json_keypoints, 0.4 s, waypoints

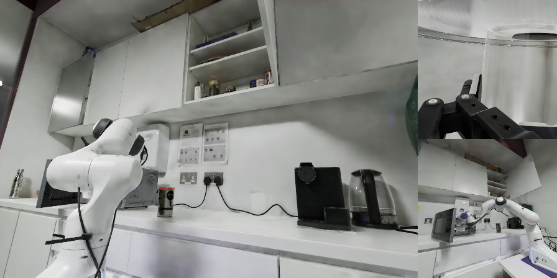R 559 684 505, 89 31 -32, -34 94 -2, 81. Camera -373 -580 529, 85 47 25, 48 -88 3
{"arm": {"points": [452.1, 646.7, 543.4, 576.4, 637.0, 506.3, 542.4, 731.8, 504.4]}}

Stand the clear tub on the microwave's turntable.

{"arm": {"points": [457.4, 651.6, 536.8, 575.1, 661.4, 498.1, 551.9, 722.5, 498.0]}}
